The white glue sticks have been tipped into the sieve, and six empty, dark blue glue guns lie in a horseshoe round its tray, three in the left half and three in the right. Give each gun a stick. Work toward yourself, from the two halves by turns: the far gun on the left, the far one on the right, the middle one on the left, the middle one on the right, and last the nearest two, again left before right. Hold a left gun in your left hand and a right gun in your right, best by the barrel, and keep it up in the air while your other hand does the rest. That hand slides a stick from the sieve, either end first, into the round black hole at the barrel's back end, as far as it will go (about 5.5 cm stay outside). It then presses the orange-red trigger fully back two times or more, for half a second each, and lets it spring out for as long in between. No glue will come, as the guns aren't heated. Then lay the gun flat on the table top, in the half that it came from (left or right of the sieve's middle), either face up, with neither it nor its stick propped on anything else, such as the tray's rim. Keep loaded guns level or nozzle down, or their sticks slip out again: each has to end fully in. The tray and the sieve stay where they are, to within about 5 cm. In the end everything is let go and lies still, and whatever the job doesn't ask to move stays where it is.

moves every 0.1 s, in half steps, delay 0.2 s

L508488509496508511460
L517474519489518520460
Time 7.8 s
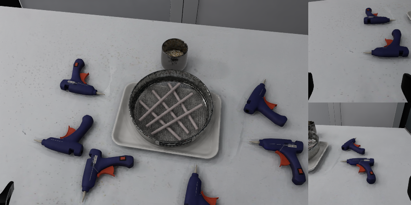C556 R568640284511527596599497490104 L421648306512545589598511481105

L535456551482534537461
L552442579480548548481
L567456611477558557493
L576476629473562559500
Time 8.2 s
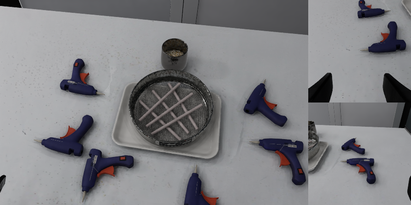C556 R568640284511527596599497490104 L425644311515558580591524466053

L584510642465564558500
L585534648459564557500
L577550649455568560500
L569556649455570560500
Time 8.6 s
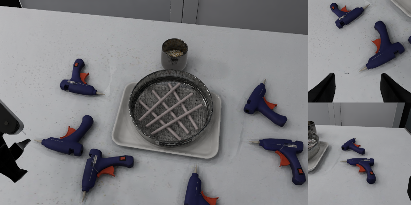C556 R568640284511527596599497490104 L438644334517578560562539432053

L563556648463576559500
L561558646471578556500
L554560629478576550500
L549560612483570543500
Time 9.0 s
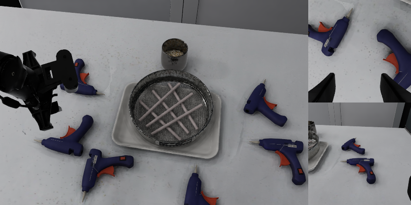C556 R568640284511527596599497490104 L449653361508593535516534407053

L535548577487554533500
L525536553492540526500
L514520524494524515500
L508508509497512509500
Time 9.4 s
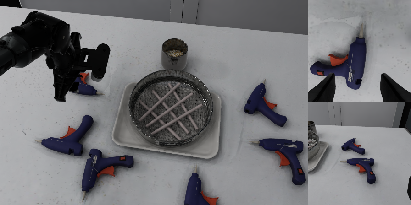C556 R568640284511527596599497490104 L455663377500596527479526406053

L504502499498506502500
L504500497
L504500497
L504500497
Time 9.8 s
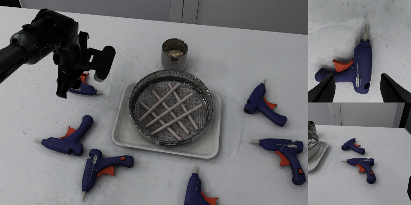C556 R568640284511527596599497490104 L456664378498597526474525407053

L504500497
L504500497
hold
hold
hold
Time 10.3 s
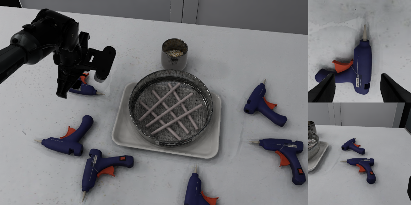C556 R568640284511527596599497490104 L456664378498597526473525407053

hold
R491474506492500511460 L504526501491498506500
R480446513484498523460 L509550505483498509500
R460406541470500541460 L509574503477496510500
R446384568460502553460 L502586500476496512500
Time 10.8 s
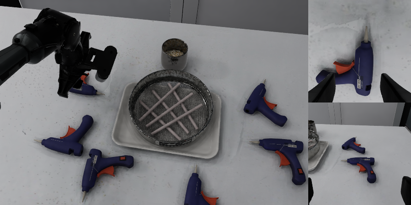C556 R567637284510532594599501490071 L457666379497597523473522406053

R433392600455506556462 L498570500481496509500
R425410622450510555479 L496550501487496506500
R419446637449516547494 L496524501494496503500
R419472645450518539500 L498508500
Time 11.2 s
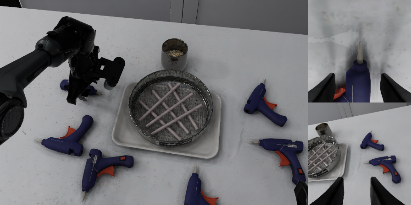C556 R556619298497554584595528485021 L458679379491599511472509404053

R410506645453520534500 L498504500498498500460
R406528641454522530500 L498504500500498500460
R402556632455524524500 L498506500500498500462
R401568622459524519500 L498504498500498500472
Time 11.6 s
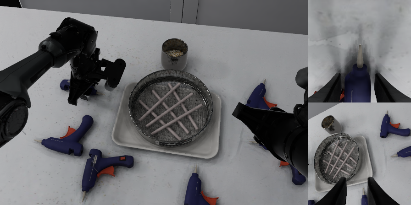C556 R541618323492574566585540466020 L458679379491599511473508404029

R402590607460524515500 L498504498498498500472
R403604597461524510500 L497504496498498500472
R406620582465526508500 L498484498504498499490
R408628570466526506500 L498462498510500496490
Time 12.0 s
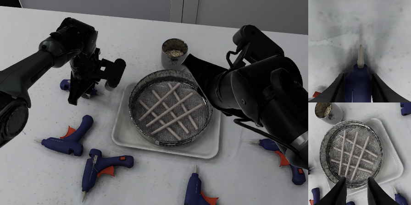C556 R524632342491587548575538446020 L458679379491599511473508404029

R421624550470524503500 L499424496521502490490
R433616535473522498500 L502388500534504486490
R455588520481516497500 L505386505536506486490
R469562511488512498500 L503400508532504487490
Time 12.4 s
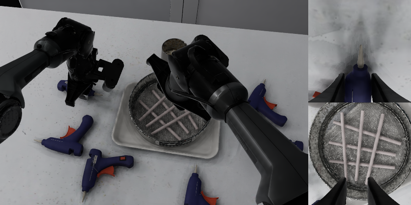C556 R509653352494594533566529431020 L457672377493599516473513405029

R487530504493506497500 L501440508521504492490
R496510503 L501468506512502496490
L501482506508502499490
L501484506506502499490
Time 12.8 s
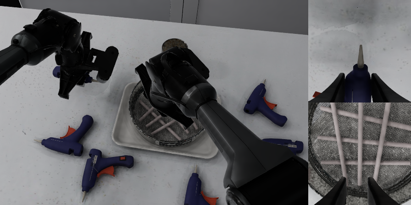C556 R505661353496596528563525426020 L458662377499596527473526407029

L501482508506502499490
L502482510506502499490
L501484508506502499490
L501486508
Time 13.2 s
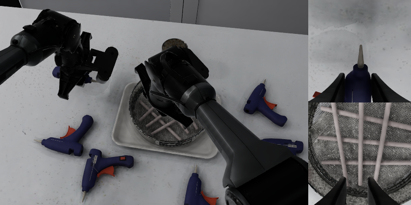C556 R505661353496596528563524426020 L457662376499596527473526407029

L501490506
L500496502
hold
hold
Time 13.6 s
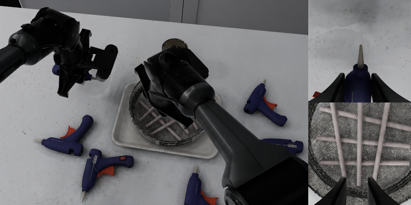C556 R505661353497596528563523426020 L458660377499596529473528408029

R488528500495504495500
R475556498488506490500
R474580500488506490500
R480592503491504493500
R491572506
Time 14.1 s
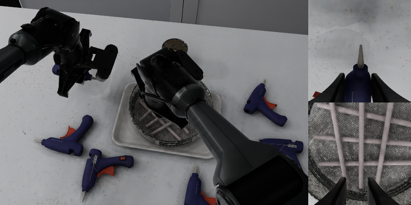C556 R502668353501597524563518424020 L458660377499596529472528408029

R496550511
R496520511
R497506509
R499502504
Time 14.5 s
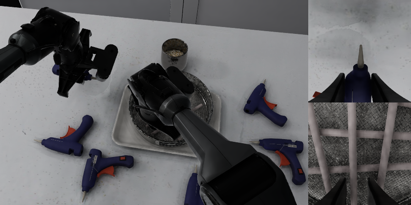C556 R501678353503598522562515423020 L458660377499596529472528408029

R498502502
hold
hold
hold
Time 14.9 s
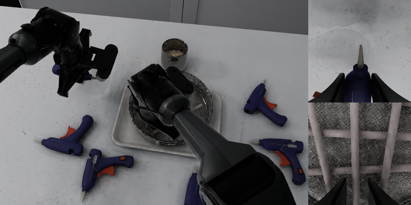C556 R501678353503597522562516423020 L458660377499596529472528408029

hold
hold
hold
hold
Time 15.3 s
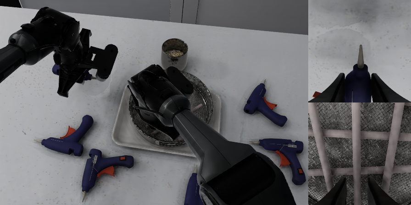C556 R501678354503597522562516423020 L458660377499596529472528408029

hold
R498504502
R498508502
R498506502500500500479
R500506500500500500479
R500506500500500500493
R500506500500500500495
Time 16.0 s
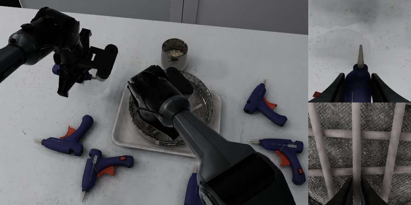C556 R501679354503597523562516423006 L458660377499596529472528408029

R500504500500500500495
R500506500500500500495
R500504500
R500504500 L500500498
R500504500 L499500472500514514490
R500504500 L497500444499530529490
R504488497 L497498407498552551490
R505470495 L499498383499568565490
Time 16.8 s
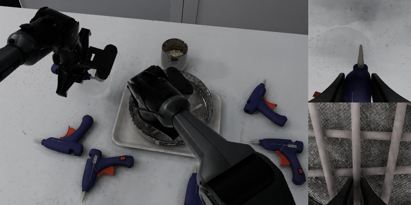C556 R501679354503597523562517423006 L457659375496595531466528410029

R508432489502498502495 L506492375502580571490
R512396486507498505495 L510486379504586570490
R545370501522476488495 L542480384508590561490
R576364516536454470495 L570476387511592553490
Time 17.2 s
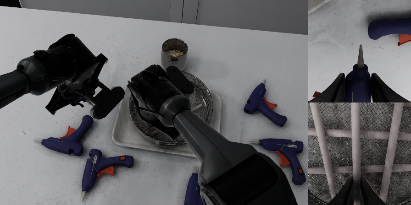C556 R501673353502597525562518424006 L459656356478590539425511434029

R600378528540434449495 L604476392511590543490
R604388538541426439495 L622478395512588537490
R597396535537424431495 L624478390518588538490
R590400530533424428495 L617476383525588542490
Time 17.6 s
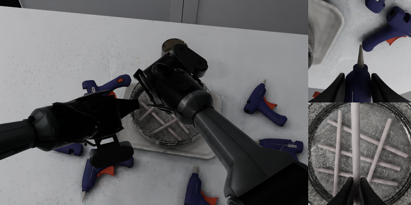C556 R514655356511590543585514450006 L476651338485581557402494482029

R581400523530424424495 L608472379536588545490
R574400520528424422495 L601466376544588543490
R569402513526424423495 L584466385545578537490
R564404506524424423495 L570466397544568531490
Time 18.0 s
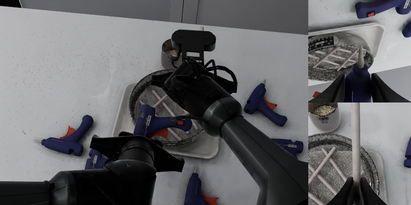C556 R527642360520575563598481491006 L497646318505569572408475531029

R560408496524424425495 L544474426534548523490
R559410488524422425495 L526482449527534518490
R557410474529422428495 L504492475518516513490
R555410463531420430495 L493498493512506510490
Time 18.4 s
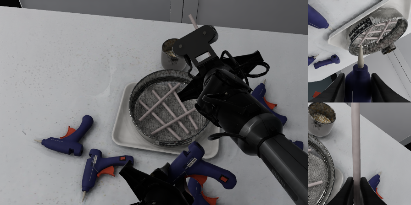C556 R537630360516560578578444527006 L509641303525556579427458554029

R550406449540424433495 L486502502508498509490
R545400442549428431495 L485504505507498507490
R534398436555438430495 L485504505507496507490
R525398431559442425495 L485504505505496507490
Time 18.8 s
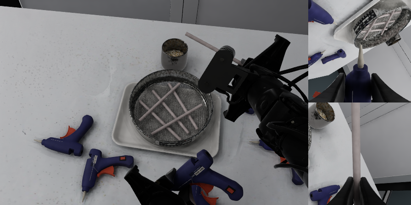C556 R545618352497543590535416541006 L510641302527554579429456555029

R517400430562450421495 L488504504505496505490
R510406427562456421495 L492504503
R499418423561460415495 L496506501
R493426422561464413495 L498504500
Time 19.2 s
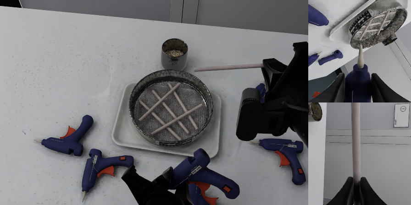C556 R548604341479519596486402516006 L508640302525553581429453552029

R482440418558466411495 L500504500
R476452415558468411495
R465478423550474425495
R461498434543480440495
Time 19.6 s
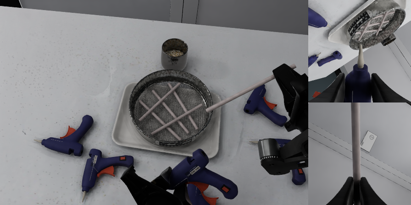C556 R545596327463503593443421480006 L508641302524553581430452552029

R465514457527490465495
R474518478517498483495
R487504492509502494495
R500492500506504499495
